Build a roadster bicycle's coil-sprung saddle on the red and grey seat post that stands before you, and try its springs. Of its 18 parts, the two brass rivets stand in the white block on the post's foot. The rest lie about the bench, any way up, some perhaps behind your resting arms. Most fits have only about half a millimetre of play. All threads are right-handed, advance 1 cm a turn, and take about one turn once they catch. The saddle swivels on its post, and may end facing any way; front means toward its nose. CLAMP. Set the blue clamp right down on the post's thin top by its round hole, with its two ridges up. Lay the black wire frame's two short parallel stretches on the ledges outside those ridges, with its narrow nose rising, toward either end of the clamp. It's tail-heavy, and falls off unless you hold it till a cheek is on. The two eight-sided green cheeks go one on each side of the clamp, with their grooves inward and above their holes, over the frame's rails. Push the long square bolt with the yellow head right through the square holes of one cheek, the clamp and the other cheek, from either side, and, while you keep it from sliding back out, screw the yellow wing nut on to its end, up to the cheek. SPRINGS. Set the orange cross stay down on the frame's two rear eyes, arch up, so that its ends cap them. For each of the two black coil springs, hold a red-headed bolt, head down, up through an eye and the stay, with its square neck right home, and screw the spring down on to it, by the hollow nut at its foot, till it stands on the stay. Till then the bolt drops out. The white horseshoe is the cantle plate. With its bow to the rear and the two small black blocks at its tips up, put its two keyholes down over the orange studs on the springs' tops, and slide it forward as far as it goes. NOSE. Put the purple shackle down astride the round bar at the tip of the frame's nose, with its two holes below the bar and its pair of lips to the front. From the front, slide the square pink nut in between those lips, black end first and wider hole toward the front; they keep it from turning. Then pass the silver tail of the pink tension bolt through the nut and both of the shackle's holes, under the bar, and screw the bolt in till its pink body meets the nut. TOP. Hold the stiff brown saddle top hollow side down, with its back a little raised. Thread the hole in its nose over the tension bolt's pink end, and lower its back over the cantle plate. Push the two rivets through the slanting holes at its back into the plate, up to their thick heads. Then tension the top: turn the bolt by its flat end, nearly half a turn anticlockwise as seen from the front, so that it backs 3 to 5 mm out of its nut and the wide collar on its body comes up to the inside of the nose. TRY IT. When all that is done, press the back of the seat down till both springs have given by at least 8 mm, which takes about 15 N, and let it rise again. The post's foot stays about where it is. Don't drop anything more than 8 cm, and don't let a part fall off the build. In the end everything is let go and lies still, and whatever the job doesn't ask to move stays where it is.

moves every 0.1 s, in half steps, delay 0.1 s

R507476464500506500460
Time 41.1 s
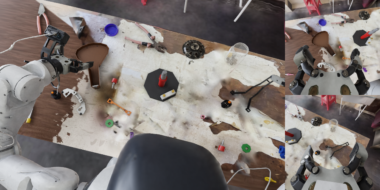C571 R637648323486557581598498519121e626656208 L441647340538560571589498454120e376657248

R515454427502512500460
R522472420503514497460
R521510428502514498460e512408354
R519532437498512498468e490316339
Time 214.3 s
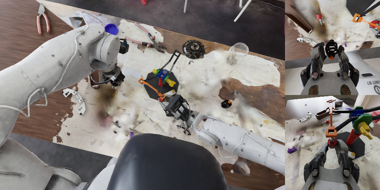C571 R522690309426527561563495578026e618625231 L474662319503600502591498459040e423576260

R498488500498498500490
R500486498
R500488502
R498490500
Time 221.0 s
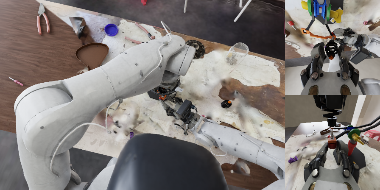C571 R522682309422491562562497578026e618636233 L523661309502600501592498461040e457580265

L504502499
hold
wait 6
L497502497
L496504493
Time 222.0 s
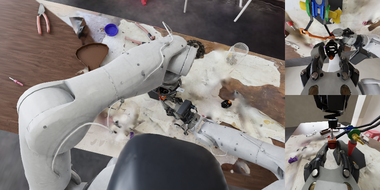C571 R522682309422491562562497578026e618636233 L523662308502600500592498461040e458580265

L497504495
hold
hold
hold
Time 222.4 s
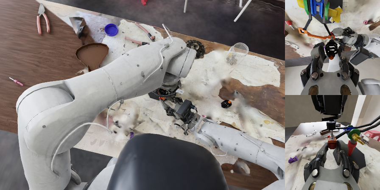C571 R522682309422491562562497578026e618636233 L523662308502600500592498461040e458580265

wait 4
L500504500
L500510500
L500512500
L500514498
L500516498
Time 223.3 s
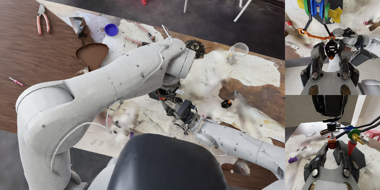C571 R522682309422491562562497578026e618636233 L523663308502600501592498461040e457580265

L500516498
L500516498
L500516498
L500516498
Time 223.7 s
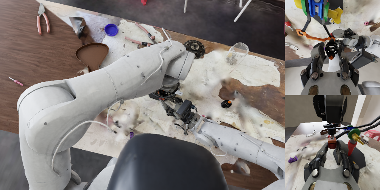C571 R522682309422491562562497578026e618636233 L523666308503600501592498461040e457581266

L500510498
L498506498
L498504498
L498504498
L498504500
L498504500
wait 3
L498502500500544500490
L498502500500588500490
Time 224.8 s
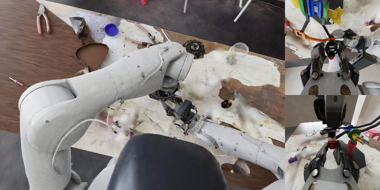C571 R522682309422491562562497578026e618636233 L523667308503600501589498455040e457581267

L500502500500598502490
L500502500502598502490
L500502500502600500490
L500502500502600500490
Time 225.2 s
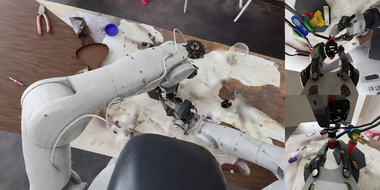C571 R522682309422491562562497578026e618636233 L523668307502600500536500407040e456583269

L500500500502600500490
L502500500500598500490
L502500500500598500490
L502500500502600500490
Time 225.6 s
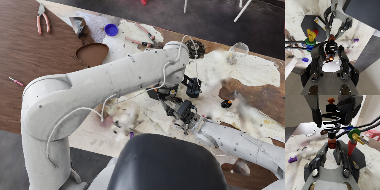C571 R522682309422491562562497578026e618636233 L522668307501600501462501408040e453586273

L502500498500556498490e448592581
L507502496494520493490e470554543
L507500494497504497490
L505498495
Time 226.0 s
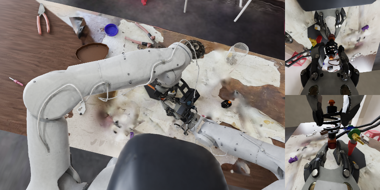C571 R522682309422491562562497578026e618636233 L521668308501600501434502425040e447598283

L505498495
L503498495
L503498495
L503498497
L503498497
L503498497
L503498497
L503498497498500498514
L503498497500500498512
L502500498500500500510
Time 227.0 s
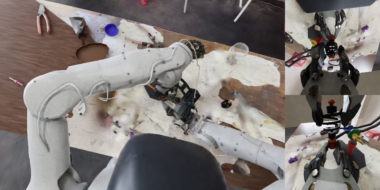C571 R522682309422491562562497578026e618636233 L522668307502600500433502426045e447598283

L495500505
L497500507
L499498504
hold
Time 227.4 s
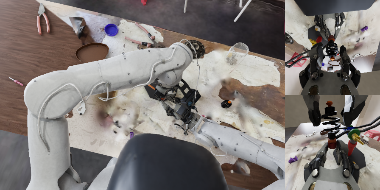C571 R522682309422491562562497578026e618636233 L522668307502600500433501425051e447598283

L498500500500454500500
L498500500498410498500
L497500503498398500500e520448461
L497500503498398502500e526448458
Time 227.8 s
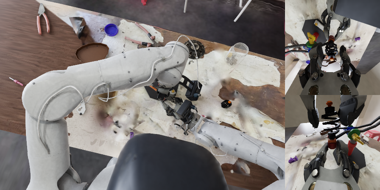C571 R522682309422491562562497578026e618636233 L523669306504600497480498402051e448594281

L492496510503396505500
L493496508500396502500
L497498503498396500500
L496500501498398500500
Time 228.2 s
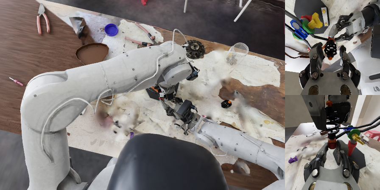C571 R522682309422491562562497578026e618636233 L523668307503600499547498412051e451588276

L498500500498398502500e513484483
L498500500498398502500e511486485
L497500503498398502500
L497500503498396500500
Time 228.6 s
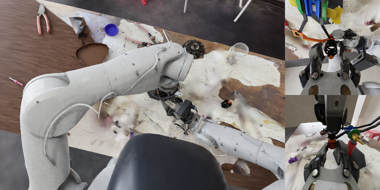C571 R522682309422491562562497578026e618636233 L523668308503600500596497471051e453586273

L500500498498442500460e522476469
L491498506503476503460e516484478
L495498507502496502460
L495500505502500502460
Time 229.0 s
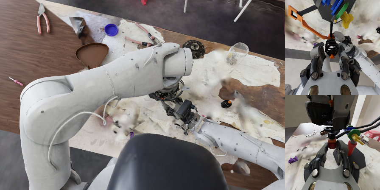C571 R522681309422491562562497578026e618636233 L524668307503600499600497505042e455583270

L495500505502498502460
L495500507502544502490
L495500507504588501490
L497502507504600501490
